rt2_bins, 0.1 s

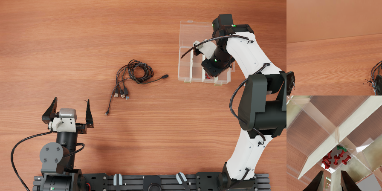R 390 -233 47, -3 -1 -100, 61 -79 -1, 21. L 244 240 173, 100 -3 -9, -4 -99 -13, 93. Camera 43 19 881, 30 1 -96, -1 -100 -1

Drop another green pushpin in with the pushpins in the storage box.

0 132 120 135 128 123 131 199 128 128 128 128 128 128 0
